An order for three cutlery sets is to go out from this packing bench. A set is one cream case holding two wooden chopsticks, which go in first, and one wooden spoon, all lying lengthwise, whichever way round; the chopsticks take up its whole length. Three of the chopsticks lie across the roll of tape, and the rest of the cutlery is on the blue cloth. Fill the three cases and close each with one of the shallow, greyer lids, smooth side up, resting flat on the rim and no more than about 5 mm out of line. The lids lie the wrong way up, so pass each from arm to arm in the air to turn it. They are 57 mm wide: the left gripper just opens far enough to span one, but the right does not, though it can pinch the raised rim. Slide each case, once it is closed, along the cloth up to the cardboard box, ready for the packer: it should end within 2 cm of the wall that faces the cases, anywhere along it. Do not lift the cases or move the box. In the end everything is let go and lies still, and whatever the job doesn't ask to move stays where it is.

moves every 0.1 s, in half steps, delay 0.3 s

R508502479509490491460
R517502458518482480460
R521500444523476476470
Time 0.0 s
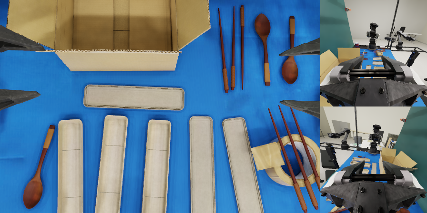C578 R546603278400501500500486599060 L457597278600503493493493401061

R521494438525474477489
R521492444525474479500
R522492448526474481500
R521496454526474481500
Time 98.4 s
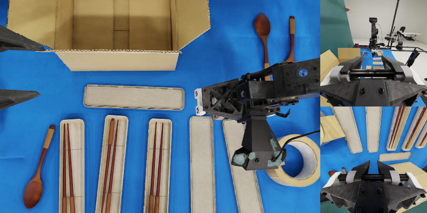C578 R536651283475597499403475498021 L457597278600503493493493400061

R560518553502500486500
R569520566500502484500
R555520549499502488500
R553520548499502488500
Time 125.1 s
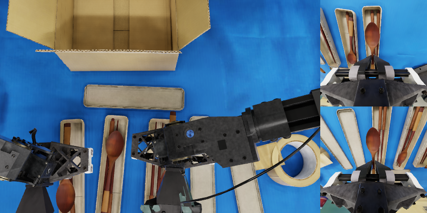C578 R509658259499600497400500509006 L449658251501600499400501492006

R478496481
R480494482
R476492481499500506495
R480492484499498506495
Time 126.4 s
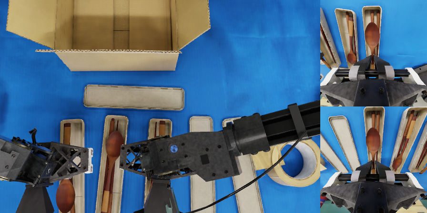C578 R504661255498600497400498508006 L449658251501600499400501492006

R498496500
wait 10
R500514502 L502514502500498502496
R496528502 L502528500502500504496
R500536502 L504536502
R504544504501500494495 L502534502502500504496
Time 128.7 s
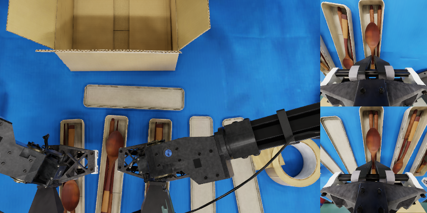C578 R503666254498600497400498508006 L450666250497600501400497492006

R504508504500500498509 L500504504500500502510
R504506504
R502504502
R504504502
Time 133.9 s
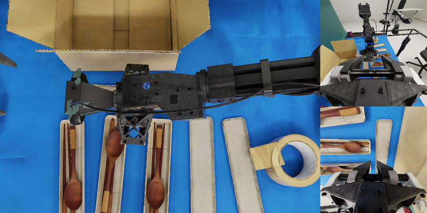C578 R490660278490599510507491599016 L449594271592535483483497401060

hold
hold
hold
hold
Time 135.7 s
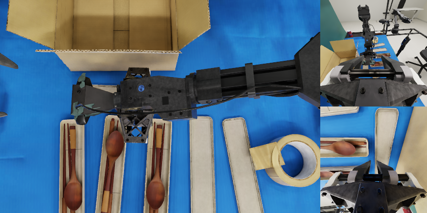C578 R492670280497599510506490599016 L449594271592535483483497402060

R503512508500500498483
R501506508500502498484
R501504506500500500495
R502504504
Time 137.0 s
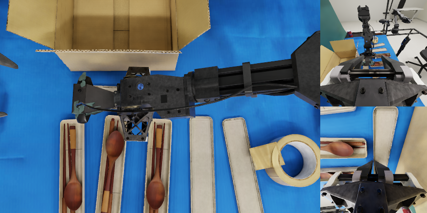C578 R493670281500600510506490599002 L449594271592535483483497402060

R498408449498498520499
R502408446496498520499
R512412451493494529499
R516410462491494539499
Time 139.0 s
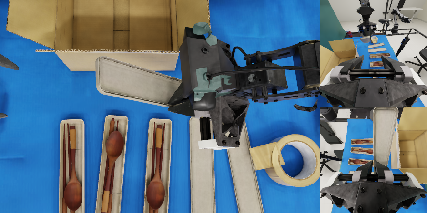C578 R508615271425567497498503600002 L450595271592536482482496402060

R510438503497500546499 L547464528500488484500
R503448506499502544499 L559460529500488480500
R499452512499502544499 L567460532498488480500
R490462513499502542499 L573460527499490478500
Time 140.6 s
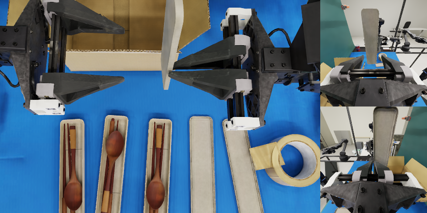C578 R505593277400497501501501600002 L487589280600509496496497400060

R498508498 L513472506501500490500
L515474508501498490500
L513474508501498490500
L505472507501498490500
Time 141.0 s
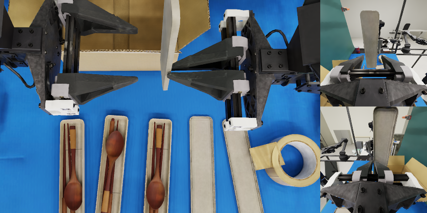C578 R505594277400498501501501600002 L491588280600507496496497400060

L502472504501498492500
L499474506501498494500
L498474504501500494500
L498474504503500494500
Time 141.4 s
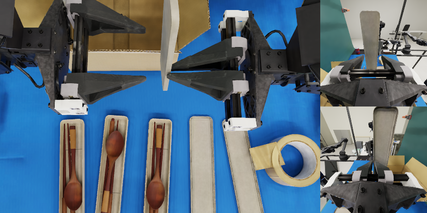C578 R505594277400498501501501600002 L493589281600505496496497400060

L495476506501498494500
L495478506501498494500
L496482502
L498488502
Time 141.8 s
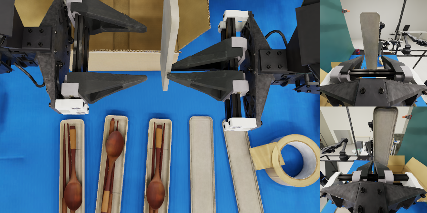C578 R505594277400498501500502600002 L493587281600504496496497400060

L498494502
hold
hold
hold
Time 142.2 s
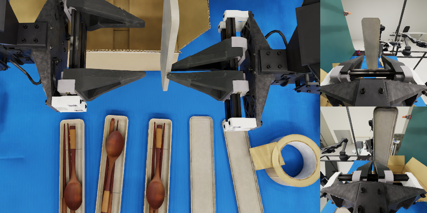C578 R505594277400498500500502600002 L493585281600502497497498400060

hold
L506496501
L512496501
L516496502
L518500502498500500500
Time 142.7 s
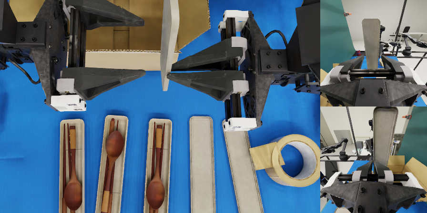C578 R505594277400498500500502600002 L493585281600502497497498400060

L516504504
L510504503
L506504503
L504504502
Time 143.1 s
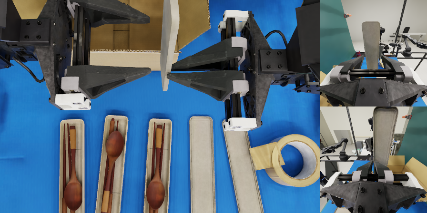C578 R505594277400498500500502600002 L495583281600501497497498400060

L504504500
L504506498
L504502500
hold
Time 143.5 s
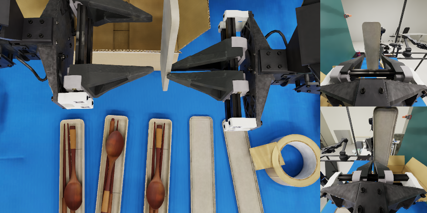C578 R505594277400498500500502600002 L495583282600501497497498400060

hold
hold
hold
hold
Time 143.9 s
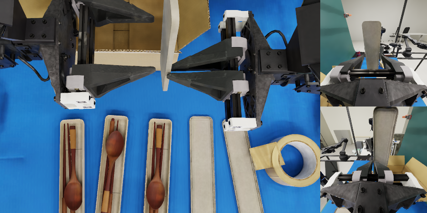C578 R505594277400498500500502600002 L496584282600501497497498400060

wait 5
L508502501
L514502502
L518500502
L514496504
L514496502
L516494504
L516494504
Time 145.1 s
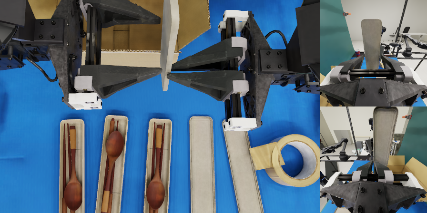C578 R505594277400498500500502600002 L498584282600502496496497400060

L509494505
L502496504
L500494502
L500496502
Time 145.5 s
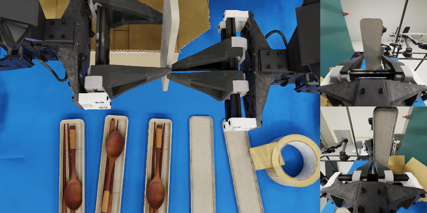C578 R505594277400498500500502600002 L501584282600502496496497400060

L500496504500498498483
L500496504500498498483
L500496500500500500489
L500498500500500500489
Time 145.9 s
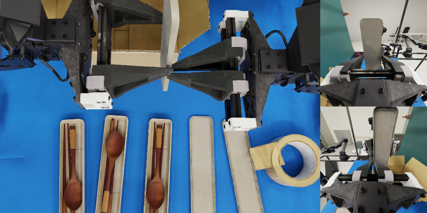C578 R505594277400498500500501600002 L501584282600502497497497400056

L500496500500500500489
hold
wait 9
R500498500500500500516
R500498500500500500516 L500496500
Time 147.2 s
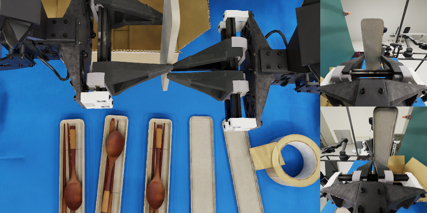C578 R505594277400498500500501600002 L501584282600502497497497400055

R500498500500500500511
hold
hold
hold
hold
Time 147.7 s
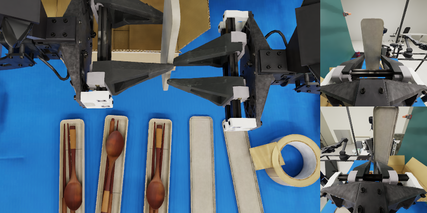C578 R505595277400498500500501600016 L501584282600502497497497400055

R529500493502498500500
R559500493502498498500
R580498489504496496500
R558504468511490489500 L472502485505504507490
R530508451518486482500 L445504470509508513490
R512514449518486482500 L442506465510508515490
R506508446520484480500 L445516449514514522490
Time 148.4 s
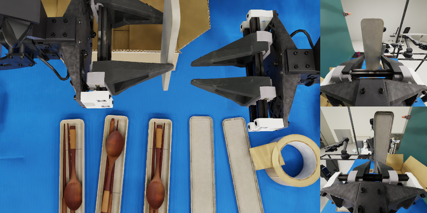C578 R515594276400500499499500600016 L500583282600502497497497400055

R502502444523482478500 L449524436517520528490
R501496458516486486500 L463524451514516522490
R501498458516486486500 L463528451517516524490
R501504454522482482500 L458532447521518529490
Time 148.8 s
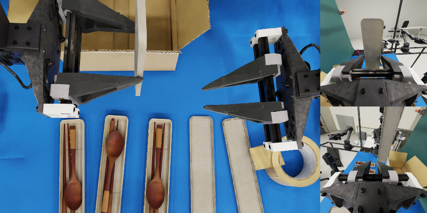C578 R517598267402516490488486598016 L490583275599513491490504401055

R500514448529478479500 L449536440524524533490
R500520448531478477500 L449532440525526531490
R499526456531478475500 L450534446525526531490
R499528458531478477500 L451536450523524529490
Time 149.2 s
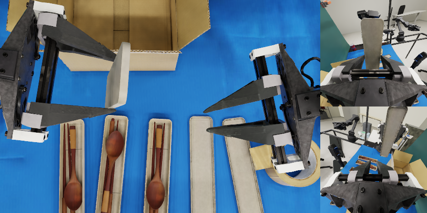C578 R518600260406529483476476594016 L482588267594530483478514403055

R500530464529478477500 L451540452525524529490
R500532466529478477500 L453540456525526527490
R501536470529478477500 L454544461527528527490
R501538472529478477500 L456546465525526527490
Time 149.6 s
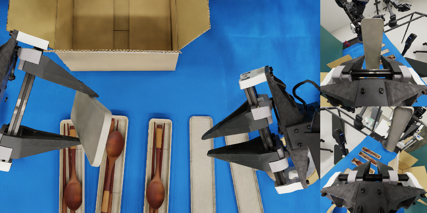C578 R519606254414546478459464584016 L473594259584550476462522410055

R501542476529478477500 L456550467525526529490
R501544478529476475500 L455554469525528529490
R500546482527476475500 L459560473527528529490
R502548486527476475500 L461560473525526529490
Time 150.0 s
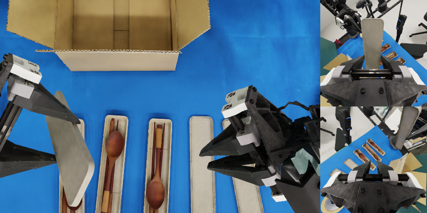C578 R520614251426563478443457570016 L465601253570566474444528422055

R501548490525476477500 L461564475525528529490
R501550490525476475500 L462566480525528529490
R503554492523476474500 L464572484525528529490
R502554496523474474500 L463576486525528529490
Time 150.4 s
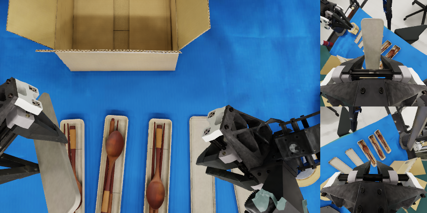C578 R521623250440578480427457553016 L457611250554581475428528437055

R502556498521474474500 L461580487527528531490
R502558500519476472500 L461586489526528533490
R502558504519476472500 L462590494526528535490
R501558508518476470500 L466588496524526535490
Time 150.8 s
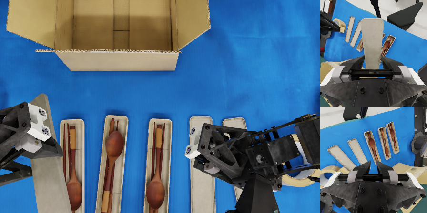C578 R522633250457589485413464534016 L452621248537591480415525454055

R501560512518474470500 L466590500524526535490
R499560512516474470500 L468590498524526535490
R499564512511480475500 L470586501522524535490
R497564510508486481500 L476574501518522532490
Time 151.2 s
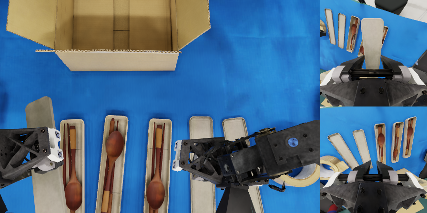C578 R522644251477597491403479515016 L448633248518598489405514471055

R497556508506490487500 L480560502515518526490
R497530506503494494500 L486550498512514519490
R496506504 L492544497507510513490
R496496504 L492538497505508511490
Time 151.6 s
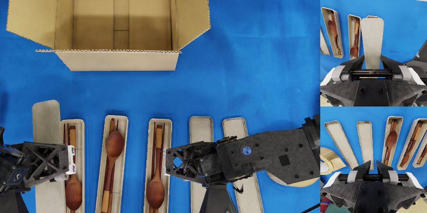C578 R523656253492600495400492504016 L445645248499600499401499485055

R496494504 L494532497503506508490
R498494504 L492528499505506509490
R498494504 L492524499503504506490
R498494502 L492522499503504506490
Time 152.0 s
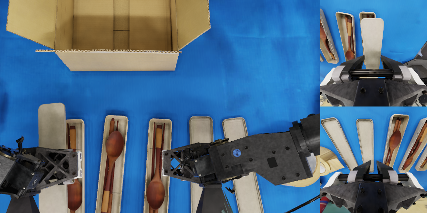C578 R522658253493600495400493503016 L445651248494600502401494489055

R498494500 L490524499503504506490
R498494500 L490522499503504506490
R498494500 L490518501503504506490
R498496500 L490512499502504504490
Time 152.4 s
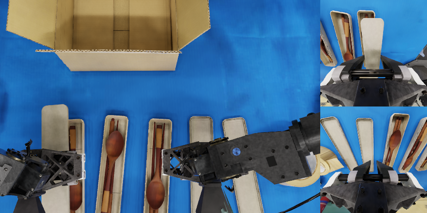C578 R522658253493600495400493503016 L445654248492600504401492490055

R498496500 L490508499
L490506501
L488508501
L488508501
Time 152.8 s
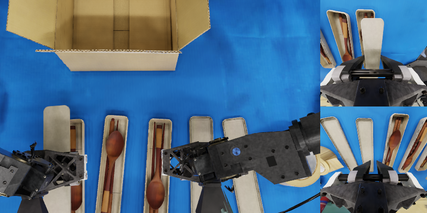C578 R522658253493600495400493503016 L445656248491600504401492490055

L488506501
L490506503
L494504501
L496504502
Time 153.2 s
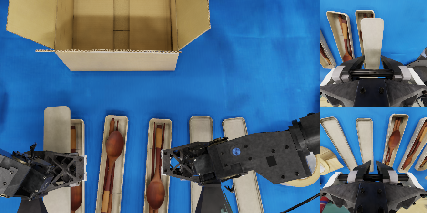C578 R522658253493600495400493503016 L445656248491599504401491491055

hold
hold
hold
hold
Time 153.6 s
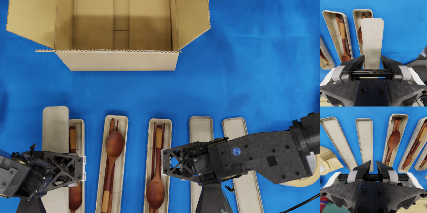C578 R522657253492600495400492503016 L444657248490599505401490492055

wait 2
L512504487497500494490
L523504472494500485490
L528504465494500481490
L526506467494498481490
L524504470494498483490
L518500482495498489490
L509504491
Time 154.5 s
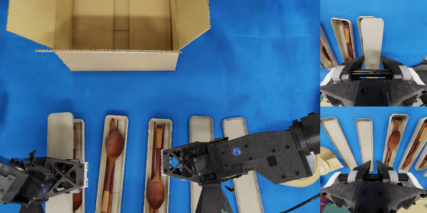C578 R522657253492600495400492502016 L447658243498600502400498492055

L504510496500498500490
L504508498
L502508498
L504512498
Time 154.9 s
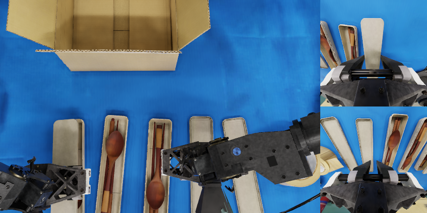C578 R522657253492600495400492502016 L449660241502600501400502492055

L504508498
L502510498500498500490
L502512500502498502490
L502508500
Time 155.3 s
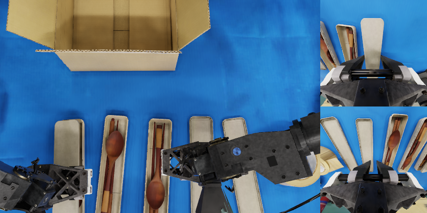C578 R522657253492600495400492502016 L449662241501600501400501492055

L504500498
L504498496
L506498497
L506496497
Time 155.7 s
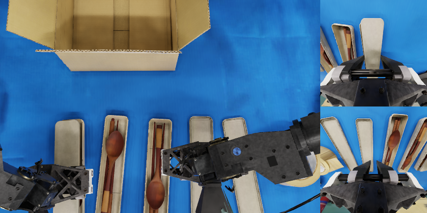C578 R522657253492600495400492502016 L448663242499600502400500492055

L506496497
L506496497
L504496498
L504496496
L504498498
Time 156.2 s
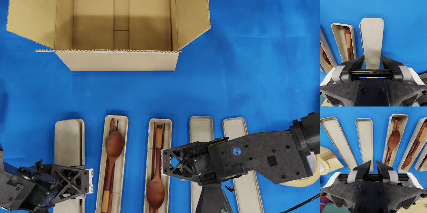C578 R522657253492600495400492502016 L448664242499600502400500491055

hold
hold
hold
R499518508500500496500 L500500500500500500514
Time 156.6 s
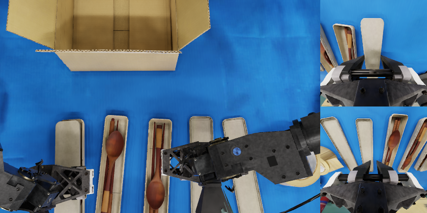C578 R522657253492600495400492502016 L449663241500600502400500491055

R498536514501502494500 L500500500500500500507
R500550516503502492500 L500500500500500500505
R501552512503502492500
R504550504501500492500 L504502500
R504552504501500492500 L508504501
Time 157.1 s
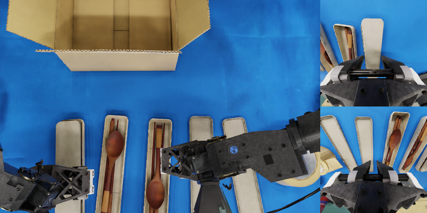C578 R521660255494600496400494503016 L449663241500600502400500491060

R506552503501500492500 L510506501
R506550505503500492500 L512508501
R506538503503500492500 L514508504
R506524503 L513508506
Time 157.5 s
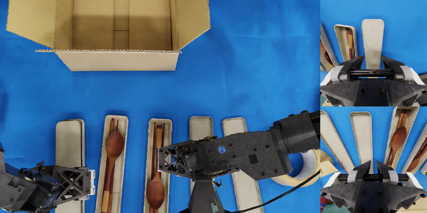C578 R521667255496600496400496504016 L450664241500600502400500491060

R504514500 L509506507
R504512500 L507502505
R504512502500498498484 L506500505
R504512502500498498484 L504502504
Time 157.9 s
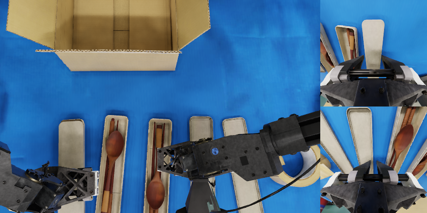C578 R521670255498600497400498503016 L451665241500600502400500492060

R504510502500500498495 L501502506
R502508500 L503500506
R504510502 L504500504
R504510500
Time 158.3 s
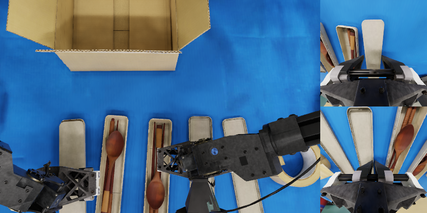C578 R521670255498600497400498503002 L452665241500600502400500492060

R504508500
R504508502
R504484500
R504464500
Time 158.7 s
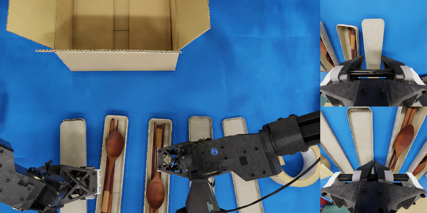C578 R521670255498600497400498503002 L452665241500600502400500491060

R502452500
R496456500
R494458499
R494458499
R496458500
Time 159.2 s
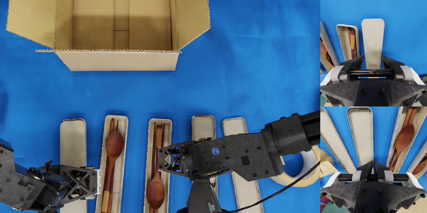C578 R522667256501600497400501503002 L452665241500600502400500491060

R494460499
R494464499
R494464499
R496466500
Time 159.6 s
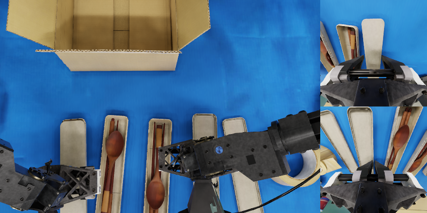C578 R522662256501600497400501503002 L452665241500600502400500491060

R494466499
R494472499
R496478500
R496482500
